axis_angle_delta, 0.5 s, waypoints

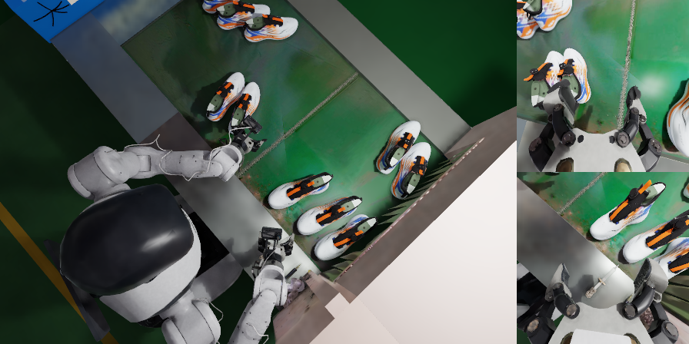R 334 -173 166, 51 54 -67, 77 -63 8, 119. L 480 207 163, 75 32 -58, 29 -95 -14, 92. Camera 285 -123 1382, 10 15 -98, 84 -54 0

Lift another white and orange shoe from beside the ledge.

right position: 0.0 0.0 0.0; rotation: -0.07 0.64 0.76 0.1; gripper: 12.0
left position: -0.6 11.8 -0.8; rotation: 0.05 -0.17 0.98 13.9; gripper: 8.9
